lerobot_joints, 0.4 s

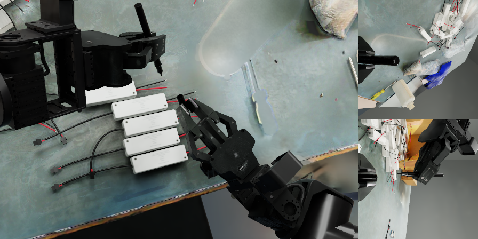R joints 30 -35 40 -115 -5 -18 -23, 299 -51 135, 90 44 -4, 44 -90 0, 12. L joints -9 25 -11 -117 77 72 -1, 391 1 206, 24 -89 -40, -60 -46 66, 12. Camera 188 170 719, 16 -32 -93, -26 -92 28
{"right_j1.pos": 29.9, "right_j2.pos": -34.8, "right_j3.pos": 39.6, "right_j4.pos": -114.8, "right_j5.pos": -4.7, "right_j6.pos": -18.1, "right_j7.pos": -22.5, "right_grip.pos": 11, "left_j1.pos": -8.7, "left_j2.pos": 24.6, "left_j3.pos": -11.0, "left_j4.pos": -117.1, "left_j5.pos": 76.6, "left_j6.pos": 72.3, "left_j7.pos": -1.5, "left_grip.pos": 11}

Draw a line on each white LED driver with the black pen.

{"right_j1.pos": 28.5, "right_j2.pos": -33.0, "right_j3.pos": 40.5, "right_j4.pos": -115.2, "right_j5.pos": -4.0, "right_j6.pos": -16.0, "right_j7.pos": -22.4, "right_grip.pos": 0, "left_j1.pos": -9.4, "left_j2.pos": 25.0, "left_j3.pos": -11.7, "left_j4.pos": -115.2, "left_j5.pos": 80.8, "left_j6.pos": 71.4, "left_j7.pos": 0.2, "left_grip.pos": 0}
